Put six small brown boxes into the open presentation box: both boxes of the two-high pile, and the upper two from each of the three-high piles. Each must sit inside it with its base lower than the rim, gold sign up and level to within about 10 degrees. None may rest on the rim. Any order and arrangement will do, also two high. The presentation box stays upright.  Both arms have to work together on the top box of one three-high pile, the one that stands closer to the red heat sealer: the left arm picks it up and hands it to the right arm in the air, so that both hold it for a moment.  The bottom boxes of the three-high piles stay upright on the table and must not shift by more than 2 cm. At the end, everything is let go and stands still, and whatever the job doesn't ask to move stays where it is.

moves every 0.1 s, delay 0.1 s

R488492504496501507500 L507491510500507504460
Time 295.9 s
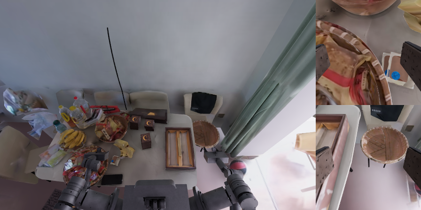C548 R601777385498559581600502501078e604760238 L382781377498583556600503500078e377774265

R478483510493502514500 L513484521501513508460
R473478513493502516500 L515480526502515509460
R473478514493503516500 L515479525501516509468
R472477514493503515500 L515478525501516510482
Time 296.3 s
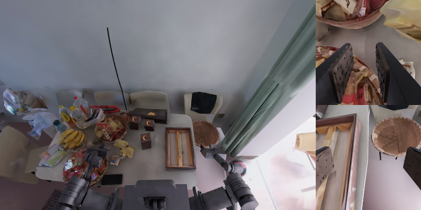C548 R592772387488567574598521497078e602770254 L388775385500582557597514481015e370775279

R473478513492502515500 L516477527502515509500
R472477514493502516500 L515479526502515509500
R472477515493502516500 L515478526502515509500
R472478514492502516500 L516478526501515509500
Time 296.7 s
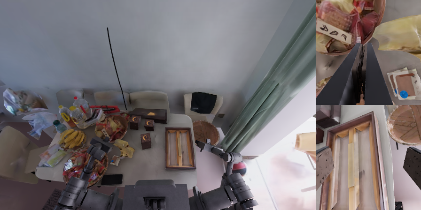C548 R580763390475572565590542489078e598777281 L394766396502581559587527459001e364773299

R471476515493502516500 L516477526501515509500
R484484510497501509500 L509486515501509505500
R496493505 L502495504
R500499503 L499500500
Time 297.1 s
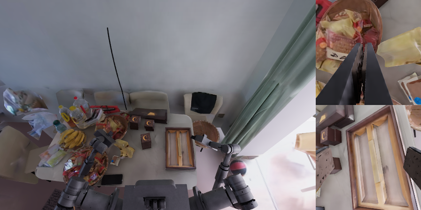C548 R571756394464572559582555483078e594778300 L399760404504581559576536446001e361768314

R501499503
R501499503
R500499503
R500499503
R501499503
R501499503
R501499503
R501498503
R500499503
R500499503
R501499503
R501499503
R500499503
R500498503
R501499503
R501499503
R501499503
R500499503
R500499503
R501499503
R501499503
R501499503
R500498503 L502501503500501501500e501500502
R500498503 L508503511500504502500e503498508
R501499503 L516505522500508504500e505496515
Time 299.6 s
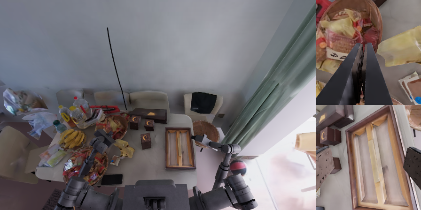C548 R571756394464572559582555483078e594778300 L400760405504581558574537444001e362768315

R501499502 L524508532500512506500e508494522
R500499502 L531509539500515507500e510492528
R501499503 L535510545501517508500e512489532
R501499503 L538512549501519510500e514486535
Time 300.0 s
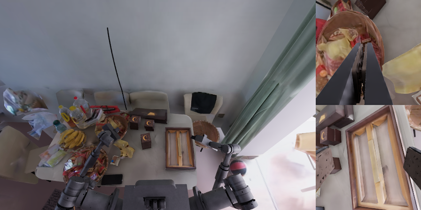C548 R571756394464572559582555483078e594778300 L410765419507582557558543431001e365765325

R500499503 L539511551501520510500e516483538
R500499503 L539508553502520510500e517480538
R501499503 L536508553502519511500e519477538
R501499503 L534505551502518511500e520475537
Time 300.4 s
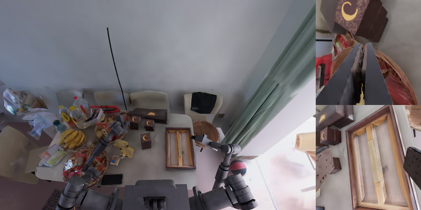C548 R571756394464572559582555483078e594778300 L426770442511583555527551418001e371758340

R501499503 L529503548502517510500e519475533
R500499503 L525500545503515509500e518475529
R500499503 L521498540503513508500e516476526
R500499502 L516497535503511507500e515478521
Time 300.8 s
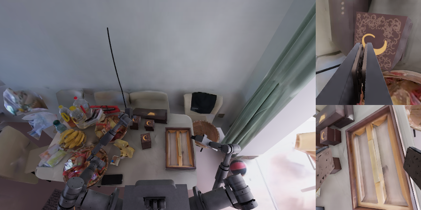C548 R571756394464572559582555483078e594778300 L438772462512583555498556417001e379748353

R501499502 L511495528503509506500e512481517
L507497520501506504500e509485512
L504497512501503502500e506491507
L502498505e502497502
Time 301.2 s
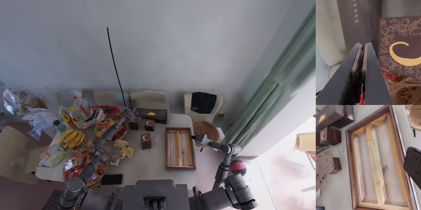C548 R571757394464572559582555483078e594778300 L441771472512582556484557420001e383741360

hold
hold
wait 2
L500505502
L500511504
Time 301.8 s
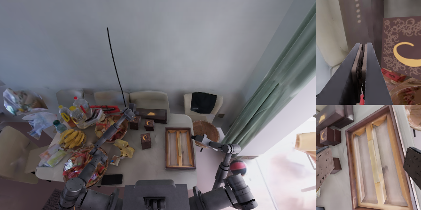C548 R571757394464572559582555483078e594778300 L442771473512582556483558420001e384740360

L499513505
L500512505
L499513505500499500500
L499513505
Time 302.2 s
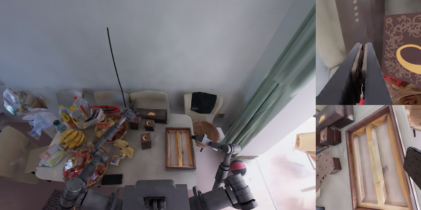C548 R571757394464572559582555483078e594778300 L441776476512582557483558420001e384741360

L500511504
L501510505
L502511506
L502512506
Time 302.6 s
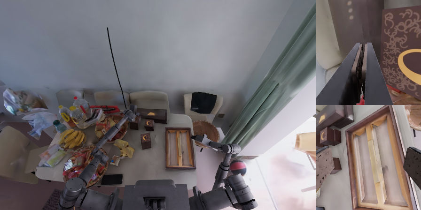C548 R571757394464572559582555483078e594778300 L441782478512582556484558420001e386741360

L502512506
L501511506
L500504497
L499499489
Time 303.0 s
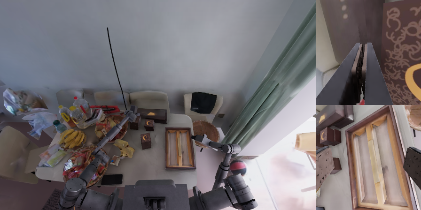C548 R571757394464572559582555483078e594778300 L442786480512582556484558420001e387741360

L497501492
L497500492
L497498488
L498500491
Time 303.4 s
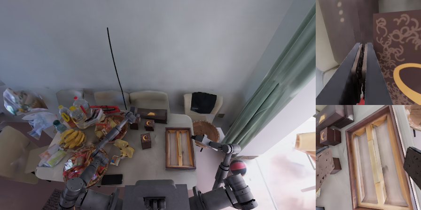C548 R571757394464572559582555483078e594778300 L442785476512581557483558420001e385744358

L497500492
L497498488
L498500491
L499499500
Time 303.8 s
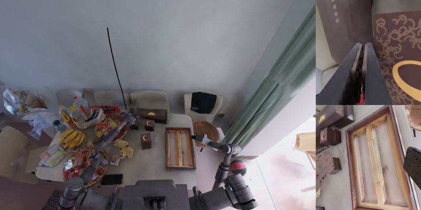C548 R571757394464572559582555483078e594778300 L441784472512581557483558420001e383746356

L501495506
L500484503
L500473498
L497474486507500499540
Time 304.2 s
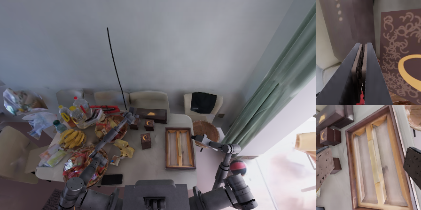C548 R571757394464572559582555483078e594778300 L441781472512582556483557420001e382746356

L494477475514500497540
L492482470515500497540
L490486470514499497537
L492483469514500496522
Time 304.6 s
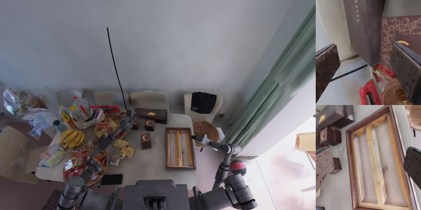C548 R571757394464572559582555483078e594778300 L439769462515569571486573433064e373753346

L490484469514500497500
L492481469515500497500
L493482470515500496500
L492482470515500496500
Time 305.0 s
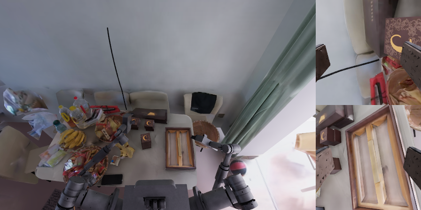C548 R571757394464572559582555483078e594778300 L436759450518549585490587452078e365763328

L491482470515500497500
L494493482508500499500
L497502495
hold
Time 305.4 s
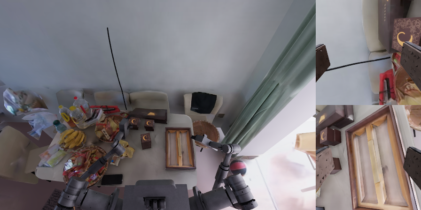C548 R571757394464572559582555483078e594778300 L435754440520534592493594467078e361768313

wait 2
L500508504500499500500e503502497
L499530512501498499500e508507489
L499555516e511510479
L501572512e514511475
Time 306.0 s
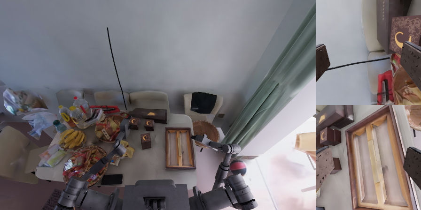C548 R571757394464572559582555483078e594778300 L434762444519533593494595468078e363769310

L503573504499501501500e513510477
L505549498e509506485
L502521498e504502494
L501504499
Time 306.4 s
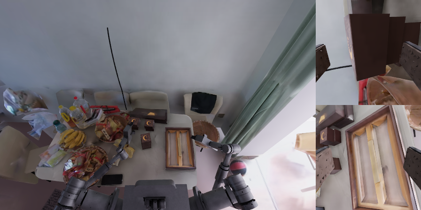C548 R571757394464572559582555483078e594778300 L435787446519534592493594467078e367773302

hold
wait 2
L501501506
L501503512
L501503514499499500500
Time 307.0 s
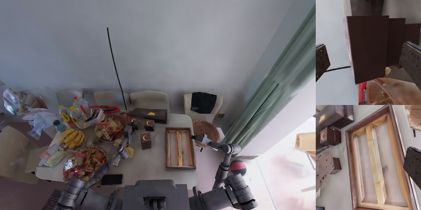C548 R571757394464572559582555483078e594778300 L436788447519534592493594467078e368773303

L501502510
L503502510
L503504512
L503504513
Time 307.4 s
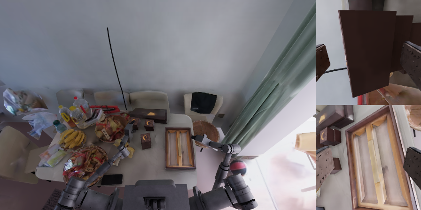C548 R571757394464572559582555483078e594778300 L436789452518535592493594466078e369772308

L503503513
L502502508
L501494502
L500488500
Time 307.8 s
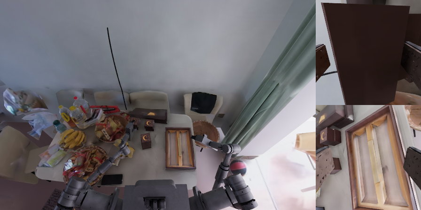C548 R571757394464572559582555483078e594778300 L437790456518535592493594466078e371772311

L500486500500500500488
L500485501500500500488
L500490501500500500484
L500496500501500500487
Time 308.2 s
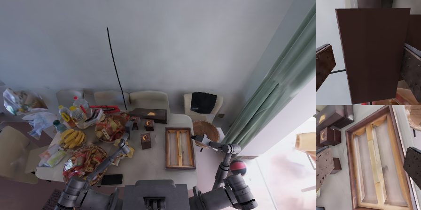C548 R571757394464572559582555483078e594778300 L437785456518535592494594466060e370771313

L500498500500500500484
L499498500500500500488
L500498500500500500488
L500498500500500500488
